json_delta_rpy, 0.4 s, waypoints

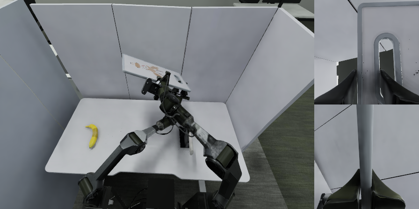R 447 12 431, 95 23 -23, 30 -37 88, 11. L 522 -118 342, 68 -25 69, -13 88 45, 36. Camera -127 -16 912, 65 4 -76, 7 -100 0

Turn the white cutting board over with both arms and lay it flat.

{"right": {"position": {"x": -3.4, "y": 3.5, "z": 7.5}, "rotation": {"roll": 1.0, "pitch": -1.1, "yaw": 1.0}, "grip": 0.00}, "left": {"position": {"x": 2.6, "y": 2.1, "z": 0.3}, "rotation": {"roll": 1.0, "pitch": 0.0, "yaw": 1.0}, "grip": 0.00}}
